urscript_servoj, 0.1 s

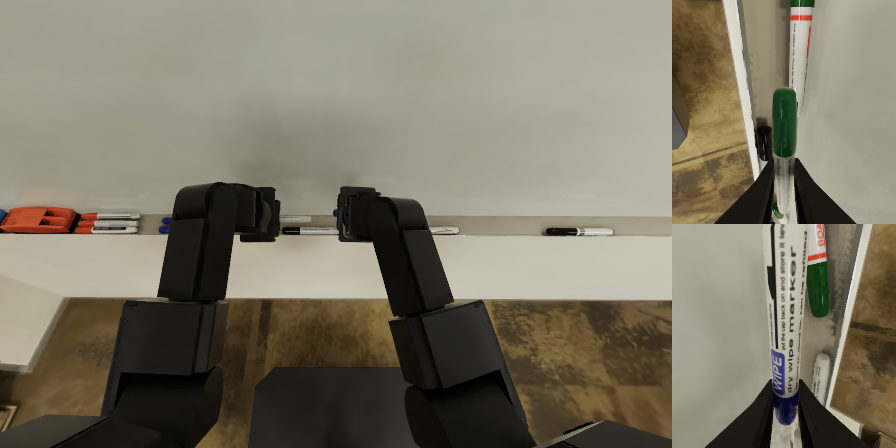R joints -13 -13 13 -87 -114 -65 -32, 553 -2 80, 54 13 -83, -84 4 -54, 18. L joints 14 -3 -3 93 118 81 17, 543 159 73, 42 -14 -90, 90 1 43, 15. Torso joints 0. Base. Camera 218 26 622, 50 0 -87, 0 -100 0
servoj([-0.2209, -0.2230, 0.2291, -1.5248, -1.9961, -1.1368, -0.5526]) # right
rq_move(210) # right
servoj([0.2469, -0.0603, -0.0535, 1.6277, 2.0620, 1.4175, 0.2976]) # left
rq_move(218) # left
set_torso([0.000])
set_base([0.000, 0.000, 0.0000])

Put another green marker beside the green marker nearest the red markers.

servoj([-0.2217, -0.2153, 0.2685, -1.5005, -2.0310, -1.1078, -0.5894]) # right
rq_move(245) # right
servoj([0.2452, -0.0799, -0.0476, 1.6359, 2.0605, 1.4211, 0.2689]) # left
rq_move(237) # left
set_base([0.000, 0.000, 0.0001])
